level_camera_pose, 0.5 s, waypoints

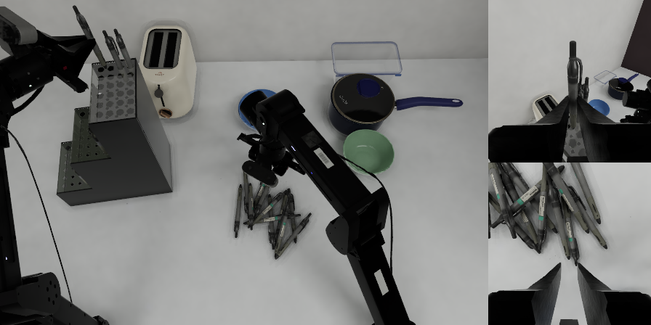R 51 832 395, -2 100 -3, -84 0 55, 21. L -268 478 462, 61 24 76, 78 0 -63, 10. Camera 902, -1 90 44, 100 1 0
R513708349498600497416500555021 L433619365561524576578500437010

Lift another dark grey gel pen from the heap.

R513709347499600494407501537022 L434621368561524575578498437000
